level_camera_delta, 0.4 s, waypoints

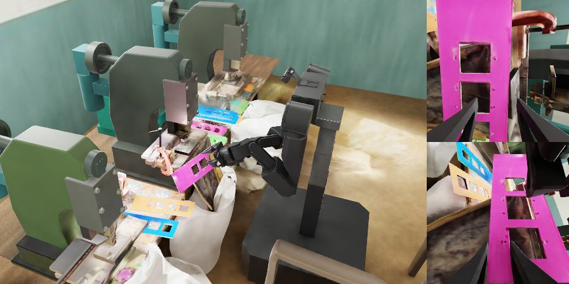R 22 1102 1435, -90 24 -37, -35 -89 28, 27. L -34 1030 1381, -85 43 31, -36 -90 27, 47. Camera 1246, 0 56 83, 100 0 0

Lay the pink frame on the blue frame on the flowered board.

R500510501502501499473 L498505504500501498501
